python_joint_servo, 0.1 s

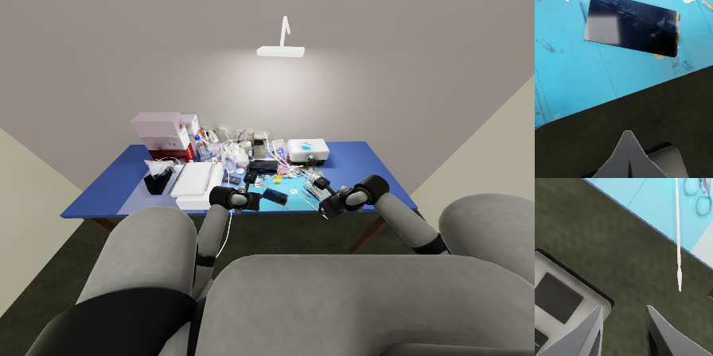R joints 7 46 -13 -140 29 79 -7, 422 -159 148, 33 24 -92, 58 -81 0, 27. L joints 17 20 -7 -134 21 74 -4, 469 110 135, 50 -35 -79, -32 -93 21, 0. Torso joints 720. Base. Camera 62 61 698, 70 0 -72, 0 -100 0
right.servo_j([0.129, 0.810, -0.220, -2.436, 0.503, 1.374, -0.120])
right.gripper.move(0.027)
left.servo_j([0.298, 0.349, -0.115, -2.330, 0.366, 1.285, -0.069])
left.gripper.move(0.000)
torso.move(0.720)
base.move(0.000, 0.000, 0.000)

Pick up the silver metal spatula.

base.move(0.009, -0.003, 0.006)
